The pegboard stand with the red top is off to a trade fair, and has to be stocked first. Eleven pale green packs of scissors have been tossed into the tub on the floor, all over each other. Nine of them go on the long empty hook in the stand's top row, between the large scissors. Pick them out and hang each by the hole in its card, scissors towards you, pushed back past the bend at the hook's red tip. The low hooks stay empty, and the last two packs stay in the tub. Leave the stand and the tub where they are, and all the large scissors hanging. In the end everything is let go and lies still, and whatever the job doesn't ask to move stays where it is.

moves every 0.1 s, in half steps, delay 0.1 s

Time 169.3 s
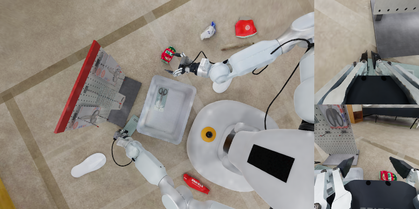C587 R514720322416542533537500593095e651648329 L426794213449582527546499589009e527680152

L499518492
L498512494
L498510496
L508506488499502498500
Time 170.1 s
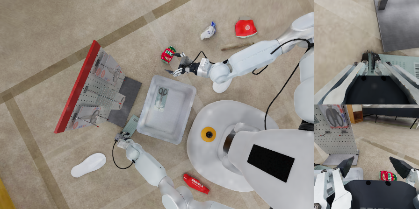C587 R514720322416542533537500593095e651648329 L430796209454584528551500586008e527680148

L535502479498512494500
L537504479497514493500
L534502482495514493500
L533502480496512495500
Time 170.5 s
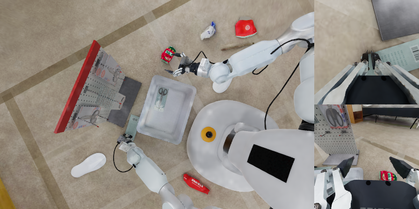C587 R514720322416542533537500593095e651648329 L436796205460587529559500581008e527679140

L534504484496512495500
L534504482496512495500
L530502483496510495500
L517484489496514495500
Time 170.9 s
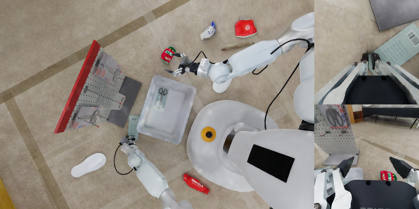C587 R514720322416542533537500593095e651648329 L442797202465589530565500576008e527676134

L505466496496518495500
L496454500497520497540
L500458500495524498540
L514472497492530497540e469456487
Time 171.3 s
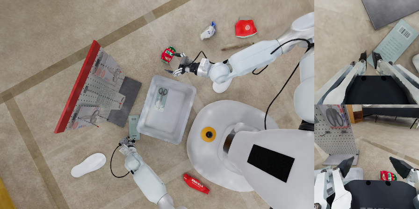C587 R514720322416542533537500593095e651648329 L444790202473591532576500565034e523671130

L520478496490534496540e467456492
L523480493490538496540
L525482492490538496538
L522482491490536497524
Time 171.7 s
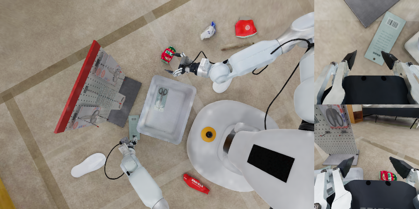C587 R514720322416542533537500593095e651648329 L449785202485594531591501540088e517663130

L524480495490538497512
L526480494490538496500
L523480493490538496500
L521484494490532497500
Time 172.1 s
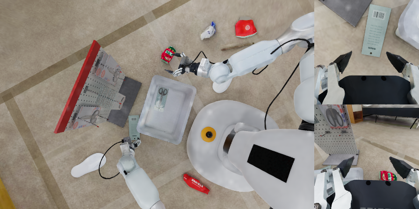C587 R514720322416542533537500593095e651648329 L454782201495596528599500517095e514658130

L518486497493528499500
L512492502497516499500
L503496501
hold
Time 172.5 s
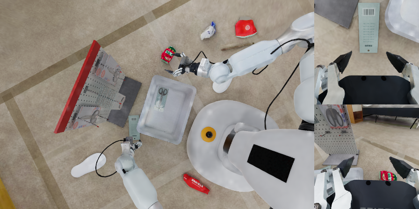C587 R514720322416542533537500593095e651648329 L456780201499597525600500505095e512655131

hold
hold
hold
L499520507497498499500
L497538514
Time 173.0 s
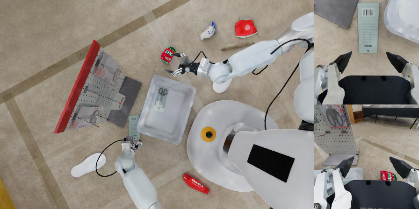C587 R514720322416542533537500593095e651648329 L456782202499597525600500505095e512657134

L503550518
L502550510497498499500
L500542504
L500532504
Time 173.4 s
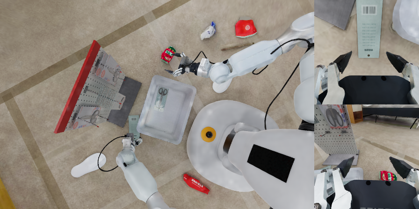C587 R514720322416542533537500593095e651648329 L456790205499597524600500506095e513661141

L499528498
L502524499
L504518498
L504516498
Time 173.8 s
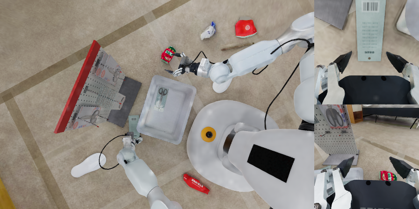C587 R514720322416542533537500593095e651648329 L456794206499597524600500506095e514664146

L502518499
L504520498
L504518498
L503512497
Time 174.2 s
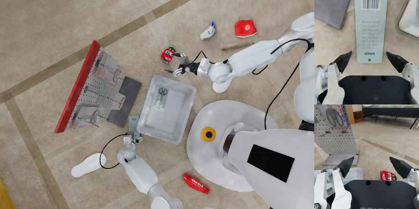C587 R514720322416542533537500593095e651648329 L456797206499597524600500506095e514665148

L503506497
L503504497
L504504498
L504504498
L504504498
L504502500
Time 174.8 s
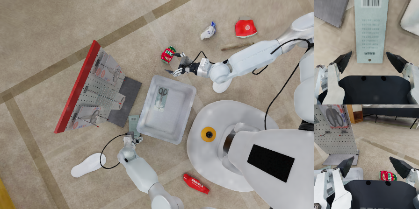C587 R514720322416542533537500593095e651648329 L456797206499597523600499506095e515665148

hold
hold
hold
hold
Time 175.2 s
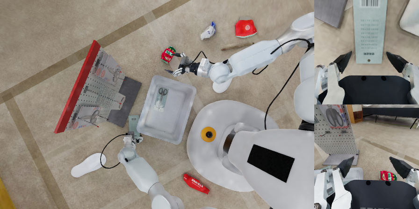C587 R514720322416542533537500593095e651648329 L456798205499597523600499506095e515666149

L499502498
L499504498
L497504499
L499504503
L502504504
L503504501
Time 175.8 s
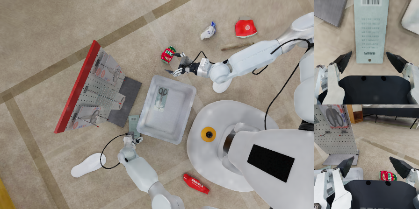C587 R514720322416542533537500593095e651648329 L456798205499597523600500506095e515666149

L501504502
L501504502
L501504502
L501504502
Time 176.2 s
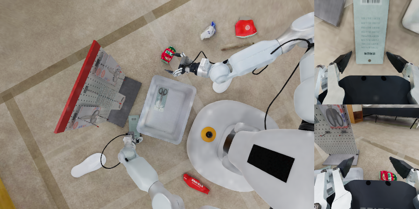C587 R514720322416542533537500593095e651648329 L456799205499597523600500506095e515667150

L501504502
L501504502
L500500500
hold
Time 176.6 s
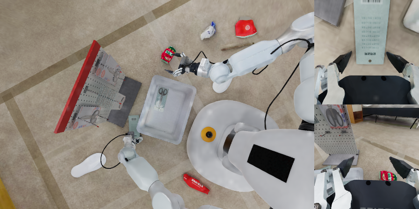C587 R514720322416542533537500593095e651648329 L455799205499597523600500506096e515667151

hold
hold
L503500501500500500472
L504498500500500500472
L507500501500500500477
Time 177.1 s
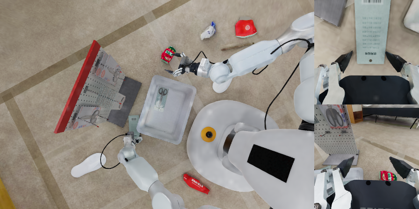C587 R514720322416542533537500593095e651648329 L455798205498597524600500507080e515666150

L513506501499500498488
L509492496499500498489
L505478491499500498489
L494466485
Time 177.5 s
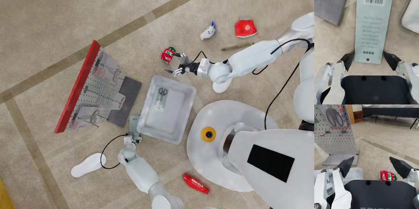C587 R514720322416542533537500593095e651648329 L457797203499597522600499507080e514665147

L483460485
L477460475
L473462466
L470454463
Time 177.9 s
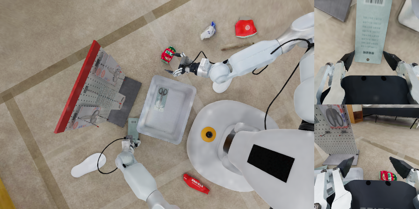C587 R514720322416542533537500593095e651648329 L453790198500597523600499507080e513660140

L474448468
L482440483
L490438496
L496460506
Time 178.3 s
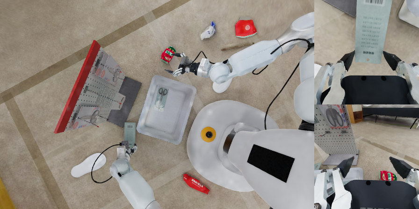C587 R514720322416542533537500593095e651648329 L450780192499597522600499507080e511655133

L497484508
L500496504
L499496503
L499496503
